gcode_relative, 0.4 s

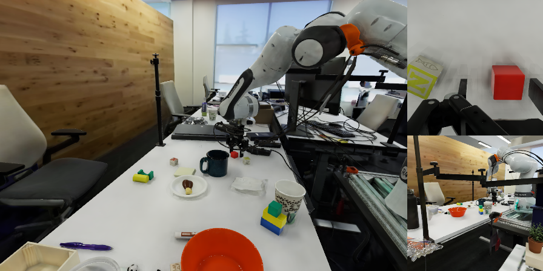R 531 -404 20, -4 0 -100, 80 -60 -3, 70. Camera 446 580 460, 25 -91 -33, -96 -27 1

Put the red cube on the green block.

G91 G1 X0.0 Y0.0 Z0.0 A0.0 B0.1 C-0.2 S29.3
